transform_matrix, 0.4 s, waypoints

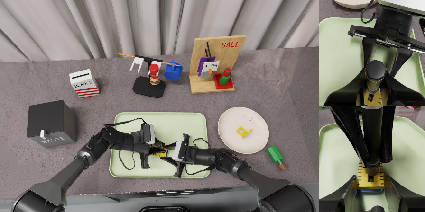R 244 -21 21, 25 85 -45, 96 -28 1, 37. L 252 -4 56, 4 -76 -65, -100 -4 -1, 17. Camera 17 -8 848, 46 0 -89, -3 -100 -2
right matrix: 0.122 0.960 0.253 0.244 0.436 -0.281 0.855 -0.021 0.892 0.006 -0.453 0.021; gripper: 0.037
left matrix: 0.013 -0.999 0.038 0.252 -0.648 -0.037 -0.761 -0.004 0.761 -0.014 -0.648 0.056; gripper: 0.017

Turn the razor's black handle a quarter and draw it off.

right matrix: 0.078 0.987 0.137 0.252 0.435 -0.157 0.887 -0.023 0.897 -0.010 -0.441 0.022; gripper: 0.027
left matrix: -0.033 -0.999 -0.014 0.254 -0.647 0.032 -0.761 -0.005 0.761 -0.016 -0.648 0.056; gripper: 0.003
